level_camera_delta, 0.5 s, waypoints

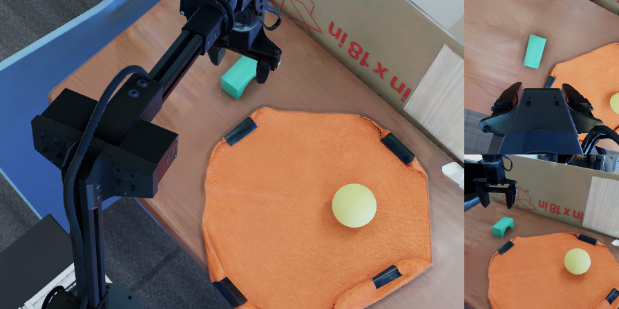R 11 721 439, 1 100 -1, 90 -1 -43, 56. Camera 835, 0 92 40, 100 0 0

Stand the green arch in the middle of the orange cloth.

R500516501498500501500
